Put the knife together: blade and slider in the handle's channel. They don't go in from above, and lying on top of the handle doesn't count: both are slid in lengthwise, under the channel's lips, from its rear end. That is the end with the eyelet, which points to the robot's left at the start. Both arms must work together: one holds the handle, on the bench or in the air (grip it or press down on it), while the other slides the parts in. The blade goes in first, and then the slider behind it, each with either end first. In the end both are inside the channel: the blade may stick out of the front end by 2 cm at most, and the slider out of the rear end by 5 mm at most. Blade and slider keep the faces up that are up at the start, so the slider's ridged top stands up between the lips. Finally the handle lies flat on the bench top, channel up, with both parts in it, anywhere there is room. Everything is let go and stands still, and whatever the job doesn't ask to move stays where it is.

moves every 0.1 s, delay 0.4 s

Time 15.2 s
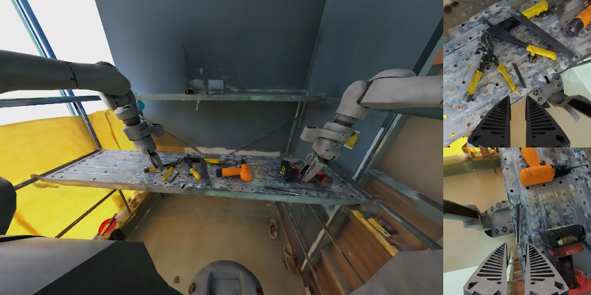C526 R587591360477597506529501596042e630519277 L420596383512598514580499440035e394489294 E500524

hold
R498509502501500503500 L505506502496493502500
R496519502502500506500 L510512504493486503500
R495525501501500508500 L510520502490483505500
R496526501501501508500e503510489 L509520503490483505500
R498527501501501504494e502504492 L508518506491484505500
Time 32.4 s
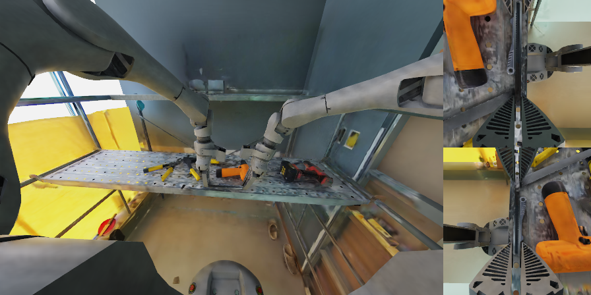C525 R529611368468595501509502600017e611505310 L485612376497600500491500400012e451475316 E500524

L507500500
L506500499
L506501499e500503502
L507501500
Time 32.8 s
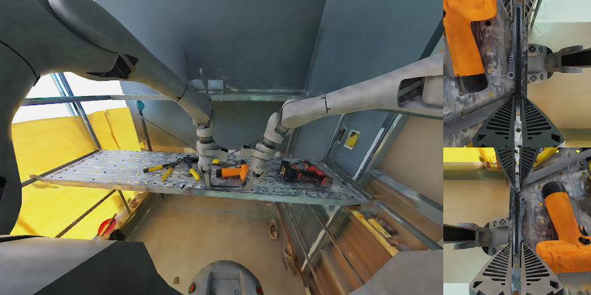C525 R529611368468595501509502600017e611505310 L488613376497600500491500400012e453475316 E500524

L504501500
L504500500
L506500499
L506501499
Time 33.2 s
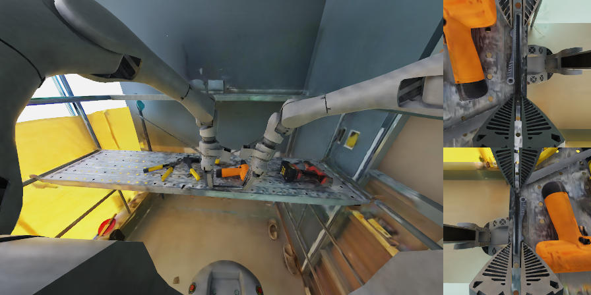C525 R529611368468595501509502600017e611505310 L491613375497600500491500400012e454476316 E500524

L506501500
L507500500
L507500499
L503500500
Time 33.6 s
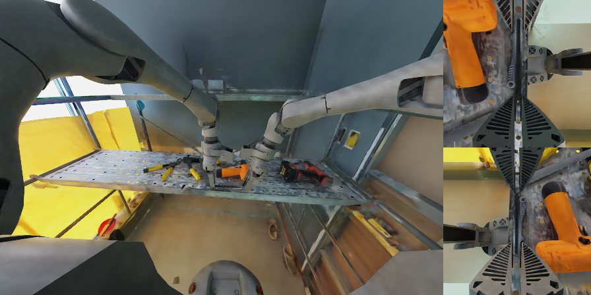C525 R529611368468595501509502600017e611505310 L493613375497600500491500400012e456476317 E500524

hold
hold
hold
L500500500500500500514
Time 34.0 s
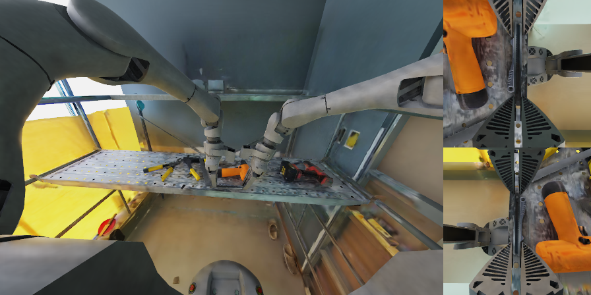C525 R529611368468595501509501600017e611505310 L495613375497600500491500400012e457477317 E500524

L500500500500500500513
L491489500500497500509
L481478500500495500500
L477478500500489500500
L478484499500483500500
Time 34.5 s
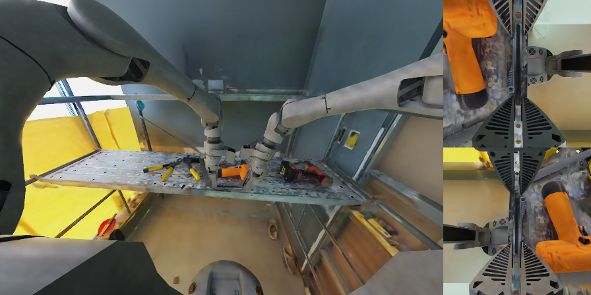C525 R529611368468595501509501600017e611505310 L495613375497600500491500400022e456476316 E500524

L478493499500480500500
L478497499501480500500
L479499498500480500500
L479498497500480500500e481504501
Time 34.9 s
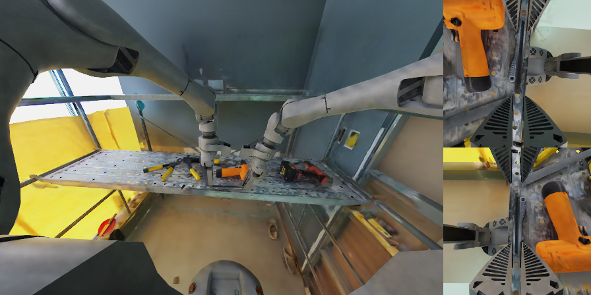C525 R529611368468595501509501600017e611505310 L488606375497600499506499400022e453473315 E500524

L479498499500480500500e481504501
L478501496499479500500
L479501497500480500500
L479500498500480500500
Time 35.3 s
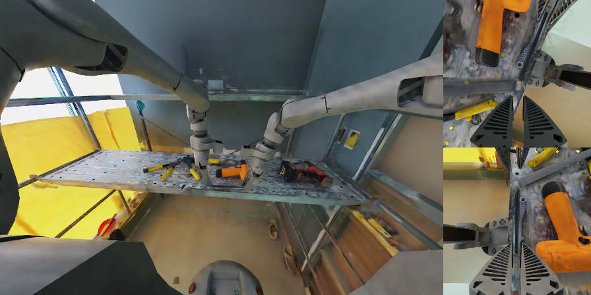C525 R529611368468595501509501600017e611505310 L480605375498600499534500406022e447473314 E500524

L478499498500480500500
L478499499500480501500e499495496
L478499499500480501500e503493495
L482496504502481500500
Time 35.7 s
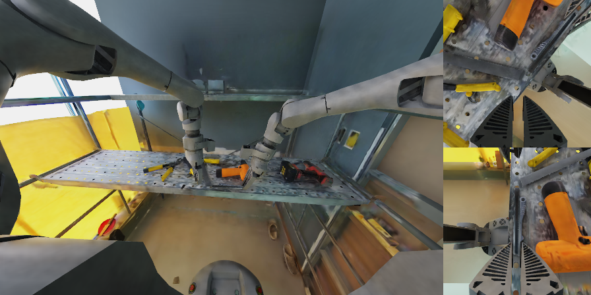C525 R529611368468595501509501600017e611505310 L472605374498600498556499417022e442473314 E500524

L483496504502481500500
L482497503502481500500
L482499504502482500500
L486501504502484500500
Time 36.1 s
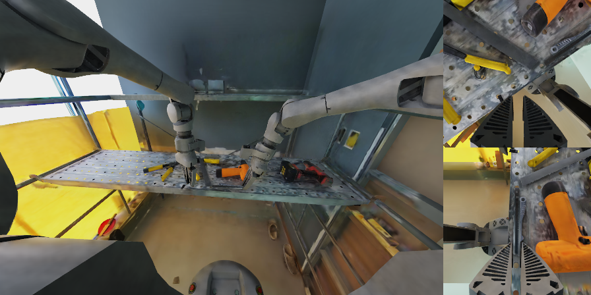C525 R529611368468595501509501600017e611505310 L462606371498600496580499440022e441473313 E500524

L490501504501488500500
L494503504501493500500
L496504503501495500500
L496505502501496499500
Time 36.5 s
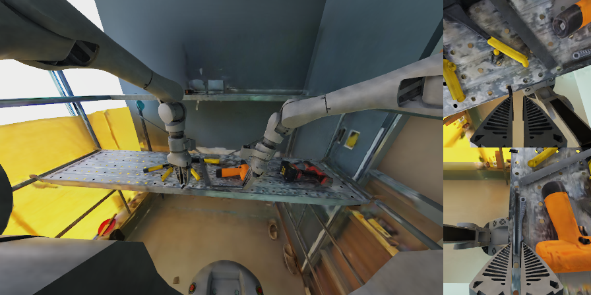C525 R529611368468595501509501600017e611505310 L454606371499600496593499463022e440472312 E500524

L496505502501497500500
L497505502501496500500
L497506501501496500500e489504501
L498504501e487505500
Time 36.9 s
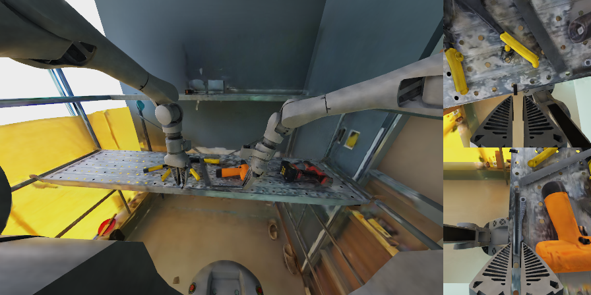C525 R529611368468595501509501600017e611505310 L452608371500600497595499470022e439472312 E500524

L500503500
L501502500
hold
hold
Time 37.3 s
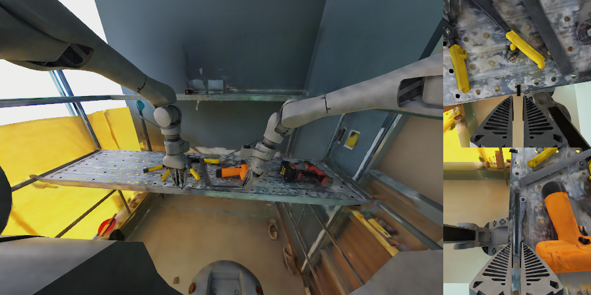C525 R529611368468595501509501600017e611505310 L450610372499600498597500474022e437473312 E500524

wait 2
L502504501
L502506501
L502507501
L501505501
L501505501e494506502
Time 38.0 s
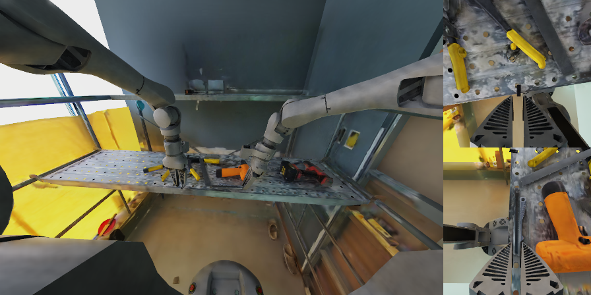C525 R529611368468595501509501600017e611505310 L451610372500600498597500475022e436474313 E500524

L501505502e493506503
L499506500
L499504500
L499502501
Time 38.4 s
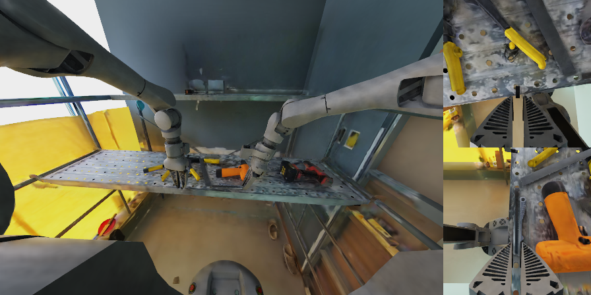C525 R529611368468595501509501600017e611505310 L451612372500600498597500475022e435475314 E500524

L498502502
L498501502
L499501502
hold
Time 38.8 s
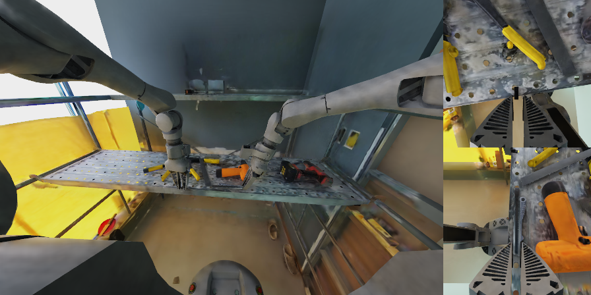C525 R529611368468595501509501600017e611505310 L452614372500600497597499475022e434476314 E500524

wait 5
L499500502500501500495
L499500502500501500495
L499501501500500500491
L499500499500500500492
L499500500500500500493
L499500500500500500495
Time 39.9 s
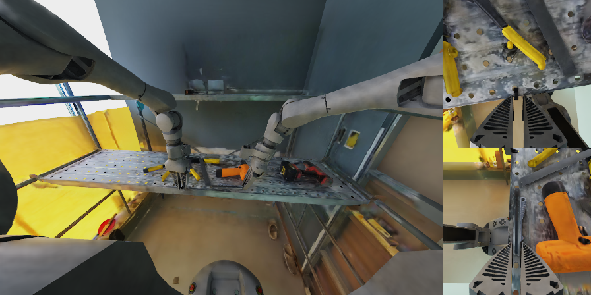C525 R529611368468595501509501600017e611505310 L452614372500600498597499474018e434477314 E500524

L499500500500500500495
L499500500500500500495
L499500500500500500506
hold
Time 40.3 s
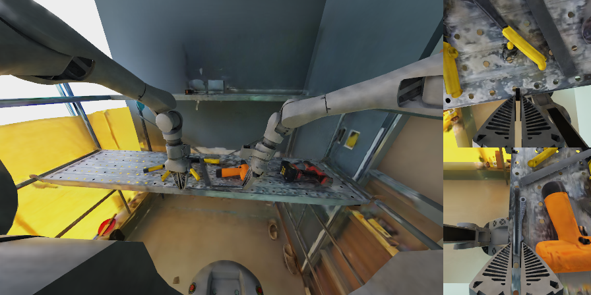C525 R529611368468595501509501600017e611505310 L452614372500600497597499474010e434477315 E500524

hold
hold
L501489501500503500500
L504478501500505500500
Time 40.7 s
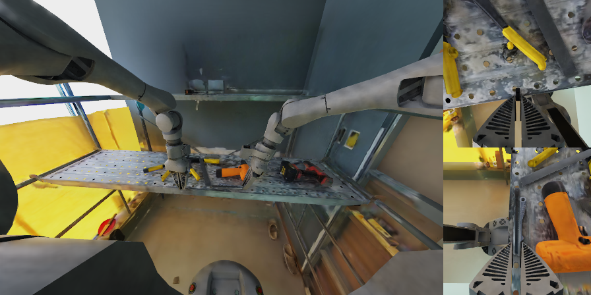C525 R529611368468595501509501600017e611505310 L452614372500600497597499474010e434477314 E500524

L507479502500512500500
L508486503500518500500
L509495500499519500500
L509501498499519500500
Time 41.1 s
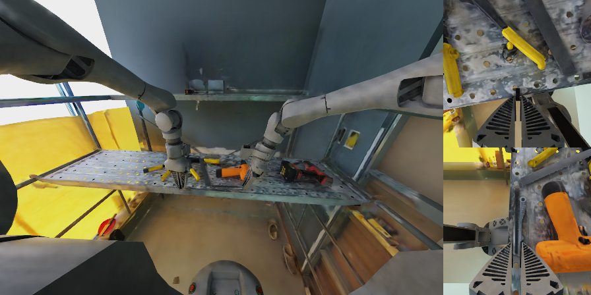C525 R529611368468595501509501600017e611505310 L452612372500600497596499472010e434476314 E500524

L510503497499519500500
L511504496498519500500e507499502
L511504497498519500500e511496501
L513501501500520500500
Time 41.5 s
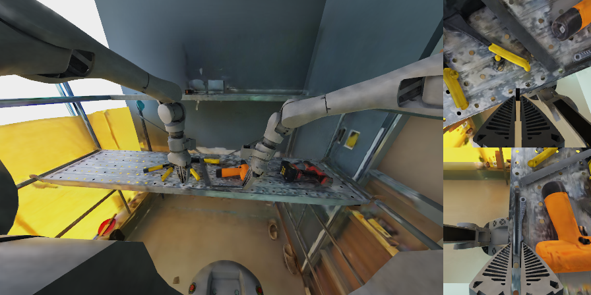C525 R529611368468595501509501600017e611505310 L456607375499600499584501446010e434475314 E500524

L514500502500520499500
L514500502500520499500
L515501502500520499500
L515501501500520499500e509495499
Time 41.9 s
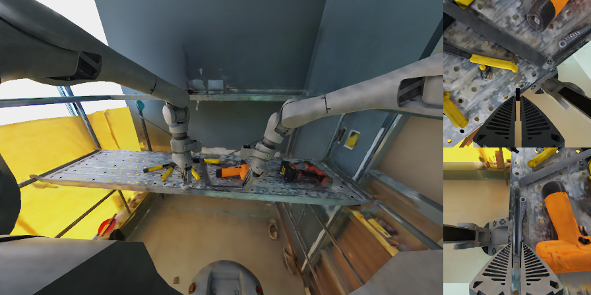C525 R529611368468595501509501600017e611505310 L459608374498600497569500428010e435476314 E500524

L514500502500520500500e509496499
L514499503500521500500
L514500502500521499500
L513501501500520499500
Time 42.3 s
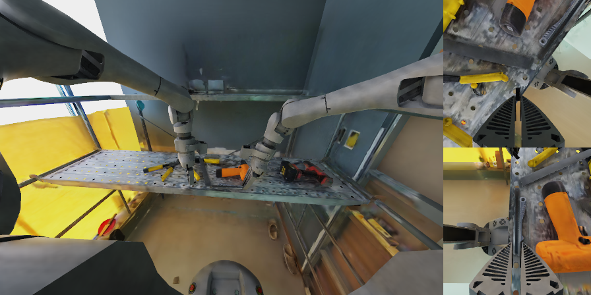C525 R529611368468595501509501600017e611505310 L465609375498600498544499410010e437475314 E500524

L515502502500520500500
L516504502500520500500
L516507500500515500500
L514509498500509500500
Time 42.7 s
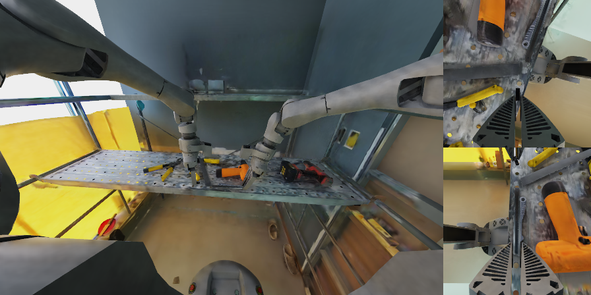C525 R529611368468595501509501600017e611505310 L470609376498600499517499401010e440474314 E500524

L512509498499506500500
L510507500500505499500
L507504501500503499500e499505503
L507502500
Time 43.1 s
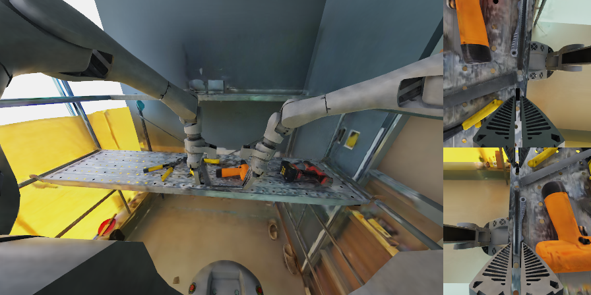C525 R529611368468595501509501600017e611505310 L475611376497600500496500400010e442475315 E500524

L507501499
L506500500
L506500500
L505501499
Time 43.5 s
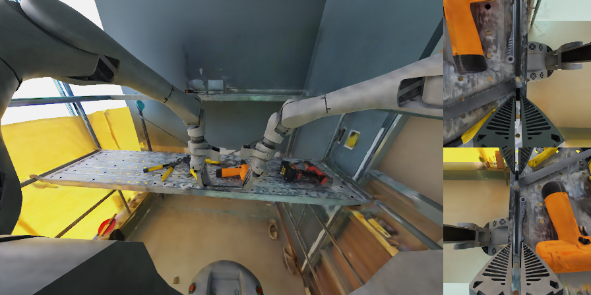C525 R529611368468595501509501600017e611505310 L479613376498600500491499400010e443476316 E500524

L503500500
hold
hold
hold
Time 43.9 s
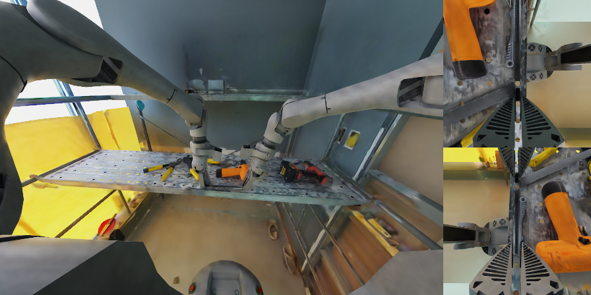C525 R529611368468595501509501600017e611505310 L481613376498600499491499400010e444477317 E500524

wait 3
L503500499
L506501499
L505501500
L505501501
L506500501
L505500500
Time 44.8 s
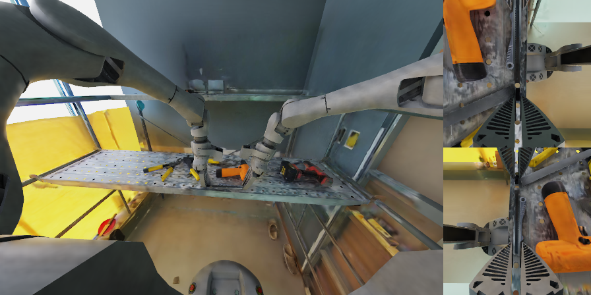C525 R529611368468595501509501600017e611505310 L482613376498600499492499400010e445477317 E500524

L505500500
L506500500
L505500500
L505500501500501501500
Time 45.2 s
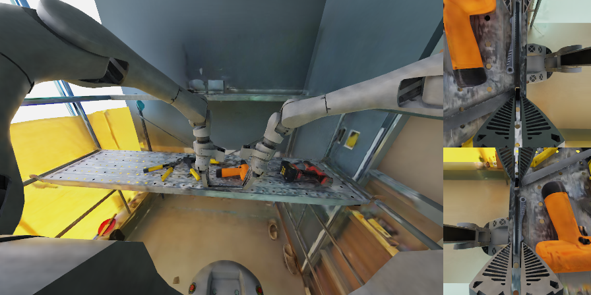C525 R529611368468595501509501600017e611505310 L484613376498600499492499400010e446477317 E500524

L506500501
L505500500
L504501499
L506500499
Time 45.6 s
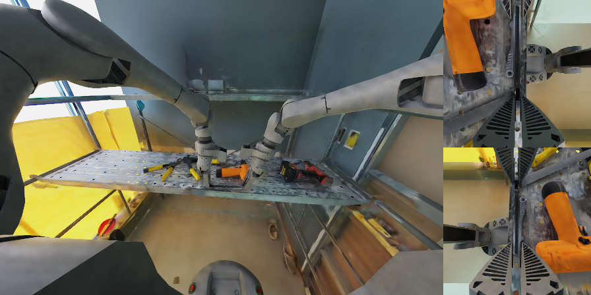C525 R529611368468595501509501600017e611505310 L486613376498600500491499400010e448477317 E500524

L505500499
L505500500
L505500500
L506500500
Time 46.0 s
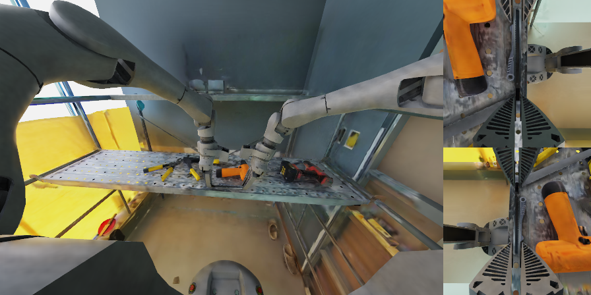C525 R529611368468595501509501600017e611505310 L489613375497600499491499400010e450477318 E500524

L506500500
L507500500
L506501500
L506501500
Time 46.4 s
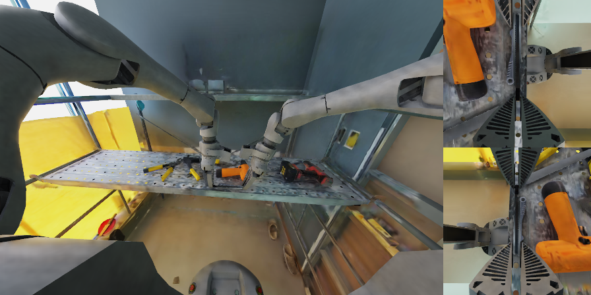C525 R529611368468595501509501600017e611505310 L490613375497600499491499400010e451478318 E500524

L506500500
L507500500
L506500500
L504500500
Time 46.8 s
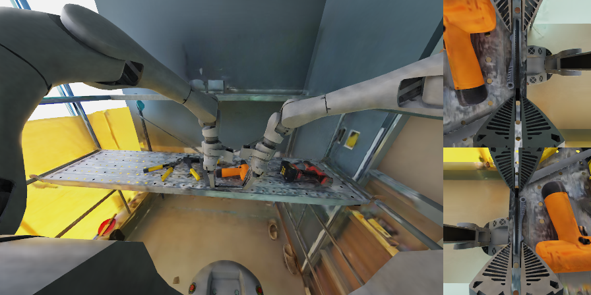C525 R529611368468595501509501600017e611505310 L493613375497600499491499400010e453478318 E500524

hold
hold
hold
hold
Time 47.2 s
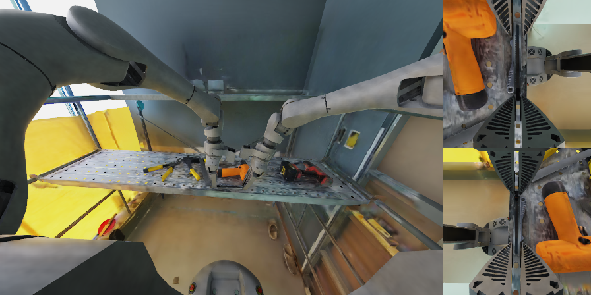C525 R529611368468595501509501600017e611505310 L495613375497600499491499400010e454478318 E500524

L500501500500500500514
L500500500500500500507
L497500500
L494501500
L492501501
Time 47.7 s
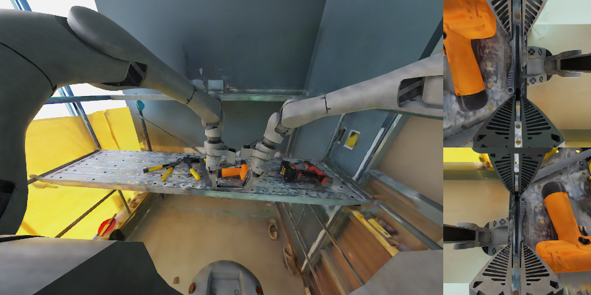C525 R529611368468595501509501600017e611505310 L496613375497600499491499400012e454478318 E500524

L492501502
L495500502
L495500501500501500495
L493500502501501500495
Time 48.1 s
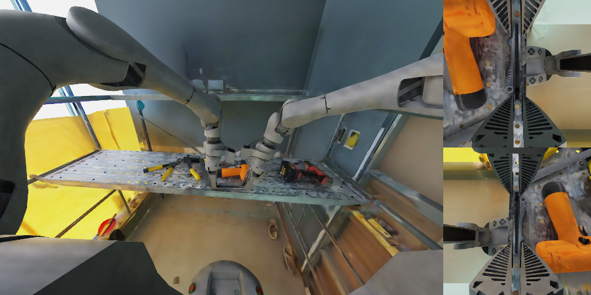C525 R529611368468595501509501600017e611505310 L494613374497600499492499400018e454478318 E500524

L493500501501500500493
L497500501500500500495
L501500501500501500495
L503500501500501500495
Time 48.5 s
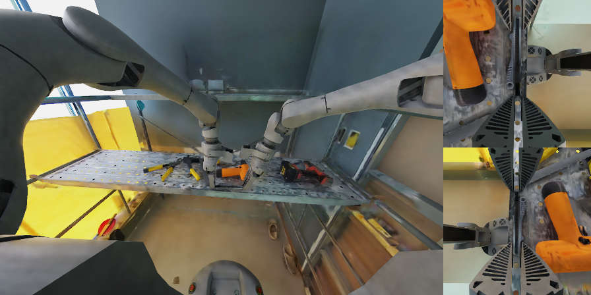C525 R529611368468595501509501600017e611505310 L492614375497600499491499400012e452478318 E500524

L505500501
L506499501
L506499500
L506500499500500500506
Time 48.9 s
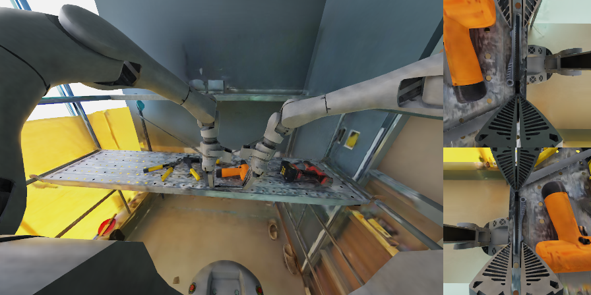C525 R529611368468595501509501600017e611505310 L491613375497600499492499400001e452478318 E500524

L507500499
L507499499
L508499499
L505500499
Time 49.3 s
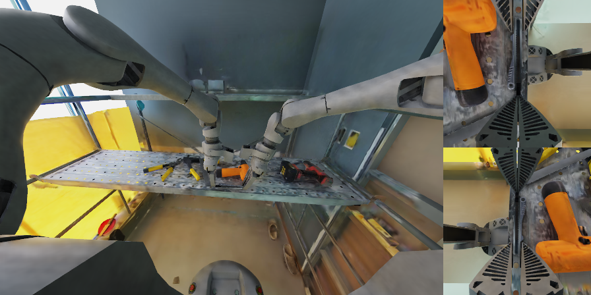C525 R529611368468595501509501600017e611505310 L493613375497600500491499400000e453478318 E500524

L504500499
L502500499
hold
hold
